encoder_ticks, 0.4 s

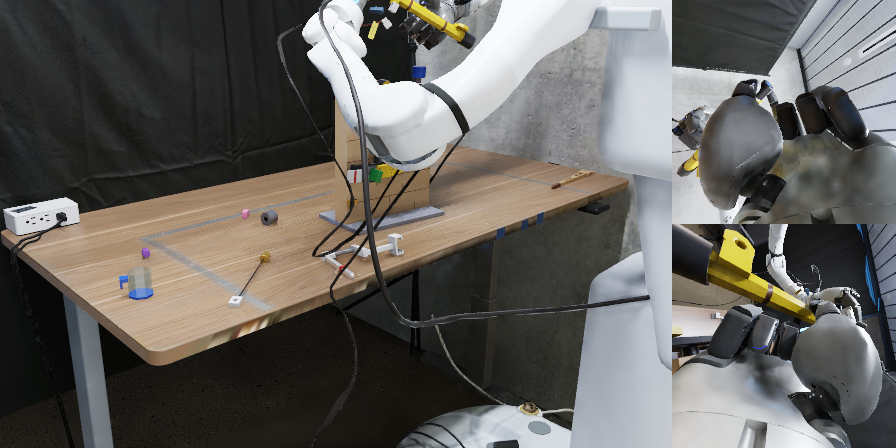R joints 13 -55 -55 -93 80 -57 52, 466 -19 463, -74 66 17, -22 -47 85, 18, tips -77 -149 221, -76 -177 223, -38 -138 130, -17 -140 127, 0 -149 119. L joints 45 50 7 -121 80 -8 41, 530 93 531, 93 -36 3, -18 -41 90, 15, tips -52 158 216, -54 183 218, -22 149 125, -2 151 121, 15 158 110. Camera -520 1135 496, 69 -64 -32, -68 -73 0
2192,1421,1426,994,2963,1398,2637,18,-77,-149,221,-76,-177,223,-38,-138,130,-17,-140,127,0,-149,119,2564,2612,2132,674,2962,1956,2518,15,-52,158,216,-54,183,218,-22,149,125,-2,151,121,15,158,110

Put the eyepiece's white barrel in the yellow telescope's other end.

2192,1420,1426,993,2964,1399,2637,0,-77,-149,222,-76,-177,223,-38,-138,130,-17,-140,127,0,-149,119,2563,2612,2134,674,2961,1953,2519,36,-52,158,216,-54,184,218,-22,149,125,-2,151,121,15,158,110
